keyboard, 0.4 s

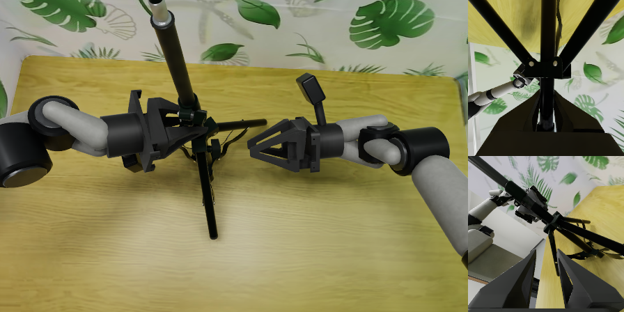R 31 506 171, -99 0 -10, -6 79 61, 35. L -60 463 196, 87 38 31, -33 0 94, 22. Camera 696, -1 95 30, 100 1 0

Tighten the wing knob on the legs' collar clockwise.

R> d21 r9 s2 i4 L> a2 r5 w2 q4 x22
